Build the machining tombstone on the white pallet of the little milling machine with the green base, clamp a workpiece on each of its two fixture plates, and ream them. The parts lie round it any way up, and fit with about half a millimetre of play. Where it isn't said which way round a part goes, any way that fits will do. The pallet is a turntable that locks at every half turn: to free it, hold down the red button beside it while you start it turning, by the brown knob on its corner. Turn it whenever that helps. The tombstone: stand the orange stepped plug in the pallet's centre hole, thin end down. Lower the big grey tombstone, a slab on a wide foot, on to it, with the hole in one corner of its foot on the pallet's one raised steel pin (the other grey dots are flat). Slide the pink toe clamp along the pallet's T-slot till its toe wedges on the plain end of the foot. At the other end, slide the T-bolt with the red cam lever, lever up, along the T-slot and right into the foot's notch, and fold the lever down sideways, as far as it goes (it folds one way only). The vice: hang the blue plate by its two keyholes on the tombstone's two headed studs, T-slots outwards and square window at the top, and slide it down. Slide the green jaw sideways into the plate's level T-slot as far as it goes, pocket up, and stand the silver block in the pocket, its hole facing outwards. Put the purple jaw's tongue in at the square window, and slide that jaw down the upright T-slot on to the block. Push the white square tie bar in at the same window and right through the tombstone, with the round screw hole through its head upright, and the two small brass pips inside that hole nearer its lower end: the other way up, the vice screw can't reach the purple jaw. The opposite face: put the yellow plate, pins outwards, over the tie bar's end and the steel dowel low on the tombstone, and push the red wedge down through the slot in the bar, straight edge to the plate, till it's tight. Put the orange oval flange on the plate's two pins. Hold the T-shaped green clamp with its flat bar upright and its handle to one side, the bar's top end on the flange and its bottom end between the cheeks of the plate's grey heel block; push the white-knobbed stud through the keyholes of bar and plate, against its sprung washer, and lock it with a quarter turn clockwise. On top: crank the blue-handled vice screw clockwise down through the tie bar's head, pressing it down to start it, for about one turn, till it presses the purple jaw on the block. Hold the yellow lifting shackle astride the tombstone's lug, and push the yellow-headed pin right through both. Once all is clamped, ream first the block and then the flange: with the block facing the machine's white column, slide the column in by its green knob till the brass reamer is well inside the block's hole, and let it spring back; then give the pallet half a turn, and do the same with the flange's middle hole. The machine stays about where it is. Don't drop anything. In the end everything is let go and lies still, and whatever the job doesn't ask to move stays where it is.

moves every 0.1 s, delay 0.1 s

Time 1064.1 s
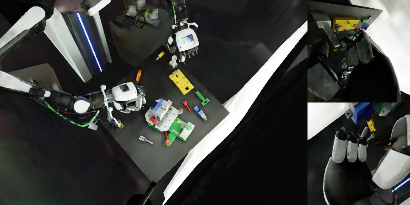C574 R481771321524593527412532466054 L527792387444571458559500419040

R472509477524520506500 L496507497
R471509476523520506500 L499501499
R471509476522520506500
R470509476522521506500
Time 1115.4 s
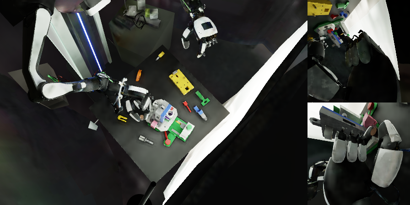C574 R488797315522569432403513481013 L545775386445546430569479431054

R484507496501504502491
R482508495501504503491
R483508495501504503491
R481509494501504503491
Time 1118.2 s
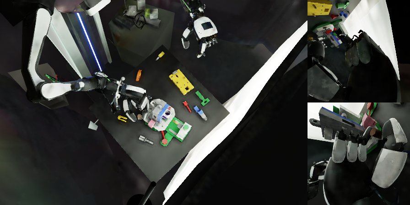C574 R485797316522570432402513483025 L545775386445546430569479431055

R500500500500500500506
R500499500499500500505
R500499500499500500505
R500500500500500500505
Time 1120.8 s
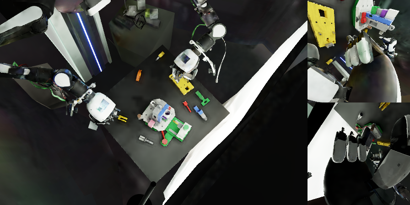C574 R450773318530588537425498566054 L537792363476596513426491433076

R476487489515518489500 L492528494505507495500
R477488491511515491500 L495519499503502499500
R478489492508514492500 L498508501
R486492494504509495500
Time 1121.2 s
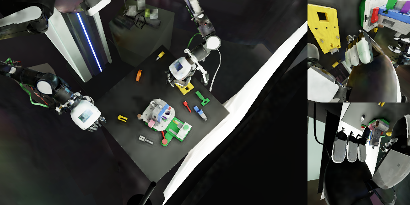C574 R442769315550574545440492580054 L534800361484596522419500441076

R493496496501504498500
hold
hold
R501499502
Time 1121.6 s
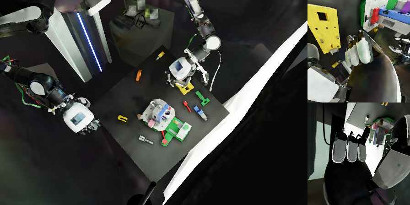C574 R438768314554572543445492583054 L534800361484596521420500441076

R501499502
hold
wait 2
L501506500
L502511501
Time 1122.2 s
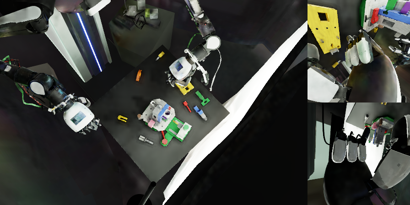C574 R439767314555572543445492583054 L534800361484596521420499440076

L501514502
L499510501
L498507500500500500500
L499507500
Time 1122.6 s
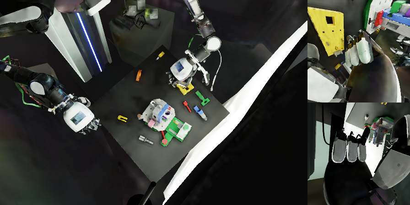C574 R439767314555572543445492583054 L536804362484597521420500440076

L499508501
L498509501
L499509500
L499507500
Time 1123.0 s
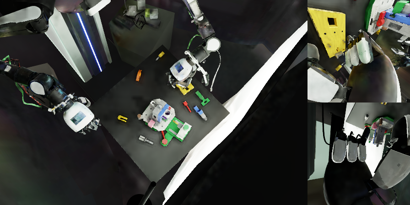C574 R439767314555572543445492583054 L536806362484597520420500440076

L498503500501500500460
L498501499500500500460
L499500500500500500460
L499501500500500500460
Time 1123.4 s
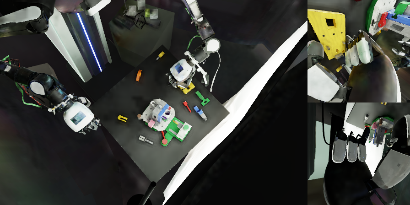C574 R439767314555572543445492583054 L536808362484597520421500439058

L498501500500501500460
L498500500501501500460
hold
hold
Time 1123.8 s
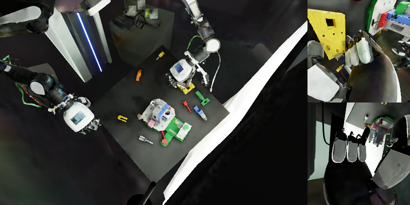C574 R439767314555572543445492583054 L536808362485597520421500439058

hold
hold
L500488500
L500475500500499500490
L498467499500491508490
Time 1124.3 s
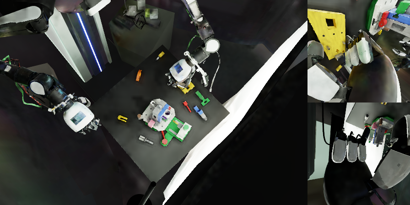C574 R439767314555572543445492583054 L535806362485596523420502440058

L499466499501483516490
L498468501503480520490
L496468501504480521490
L493466499504481523490
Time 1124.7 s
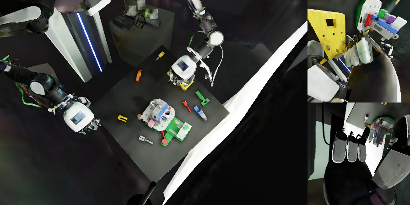C574 R439767314555572543445492583054 L532792362455587521439488421058

L492466499504482524490
L491467499505484525490
L490467499506485525490
L489468499507487526490
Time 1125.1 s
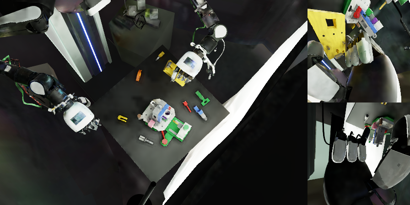C574 R439767314555572543445492583054 L527780362424563515465480408058

L487468499507488527490
L487470499507490527490
L486472499508491527490
L486474499509493527490
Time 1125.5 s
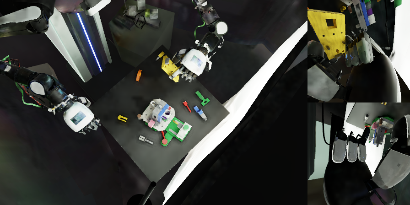C574 R439767314555572543445492583054 L521769362406532509484482403058

L485474499509494528490
L485475498509495528490
L485476499510496528490
L485477499510498528490
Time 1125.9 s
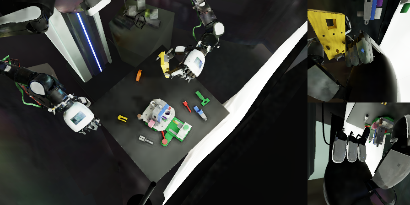C574 R439767314555572543445492583054 L515759361400491503497494400058

L485478498510499528490
L484480498510500528490
L482482498510501528490
L482483498510502528490
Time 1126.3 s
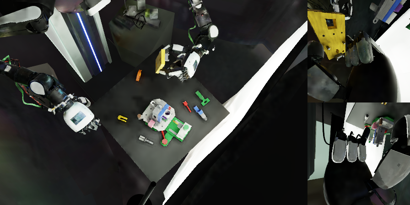C574 R439767314555572543445492583054 L509751361412453497498509400058

L483484498511503529490
L483486497511504529490
L483487497511504528490
L483489497511505528490
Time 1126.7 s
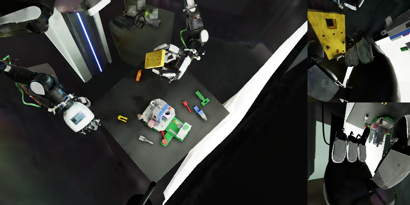C574 R439767314555572543445492583054 L503745360437424489488524404058

L483489497510506529490
L483491496510506529490
L482493496511506529490
L483495497511506528490
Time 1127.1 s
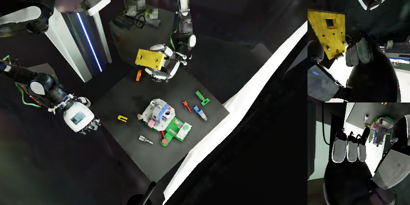C574 R439767314555572543445492583054 L497741359470407478470531410058

L483495497511507528490
L484497496511507529490
L484499496511506529490
L484501495511506528490
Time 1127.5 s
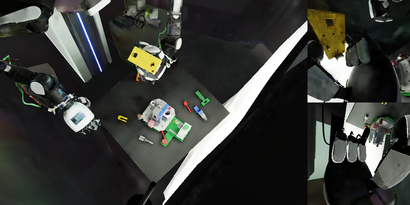C574 R439767314555572543445492583054 L492739357505407464451530418058

L484503495512506528490
L485505494512506528490
L485506494512506528490
L486509494513505528490
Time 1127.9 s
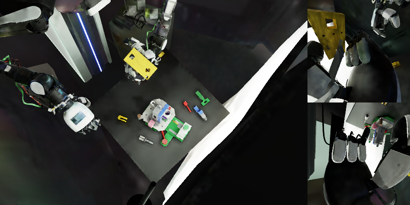C574 R439767314555572543445492583054 L487742354538426444433520428058

L486512493513504528490
L487516492514503528490
L487519491514502528490
L488523490515501527490
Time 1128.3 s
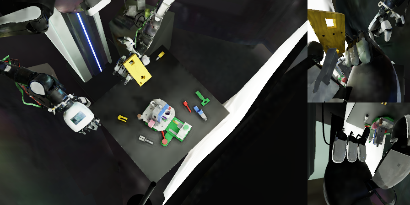C574 R439767314555572543445492583054 L484748351557454432426508433058

L490527488516500527490
L493536485517498526490
L495542483518496525490
L501549479517494521490
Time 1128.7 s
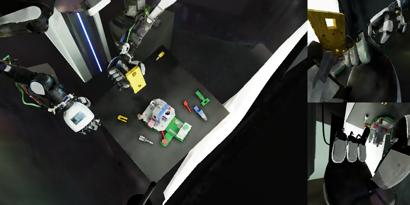C574 R439767314555572543445492583054 L482763345569501428428496431058

L506552476516492517490
L516546473513490510490
L523539471510489504490
L524520474504492500490
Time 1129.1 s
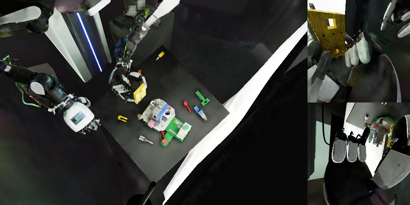C574 R439767314555572543445492583054 L487782336575527440438500422058

L524507479500496499490
L515499488
L508497495
L502498499
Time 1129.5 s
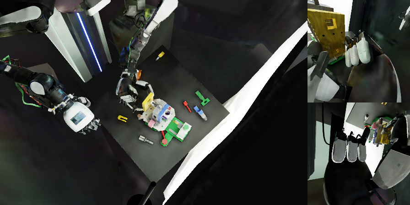C574 R439767314555572543445492583054 L493785330578527443441500419058

L500497499
L501497499
L501498499
L501498499
hold
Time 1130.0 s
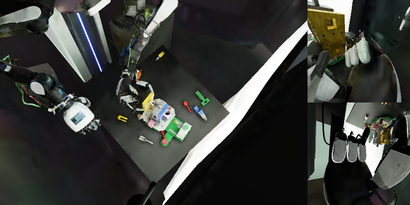C574 R439767314555572543445492583054 L493784330578526443441500420058

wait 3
L501501500501500499490
L503501499
L502501499
hold
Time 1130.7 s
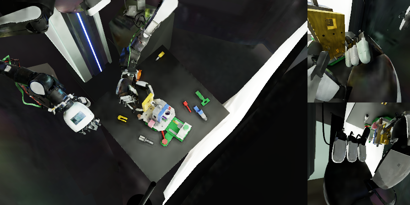C574 R439767314555572543445492583054 L493784330578526442440501420058

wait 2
L502501501
L503501501
L503500501
L502501501
hold
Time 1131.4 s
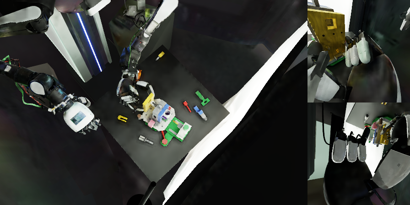C574 R439767314555572543445492583054 L493784330578526443440501420058

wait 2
L503501499
L505501497
L506500496
L506499497
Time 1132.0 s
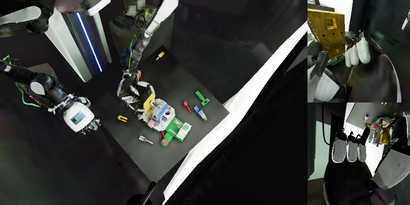C574 R439767314555572543445492583054 L495785329578526443440501420058

L505499498
L505499497
L506499495
L506499494
